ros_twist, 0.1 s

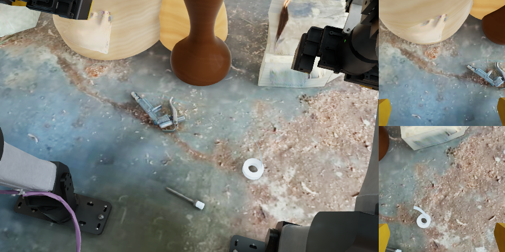R 273 -227 278, 39 2 -92, -4 -100 -4, 90. L 283 271 302, 47 -1 -88, -3 -100 -1, 93. Camera -127 -81 708, 48 12 -87, 25 -97 0

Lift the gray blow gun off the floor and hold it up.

right_twist: {linear: {x: -0.028, y: 0.229, z: -0.136}, angular: {x: -0.04, y: 0.20, z: -0.51}}
right_gripper: {position: 0.082}
left_twist: {linear: {x: 0.000, y: 0.000, z: 0.000}, angular: {x: 0.00, y: 0.00, z: 0.00}}
left_gripper: {position: 0.093}
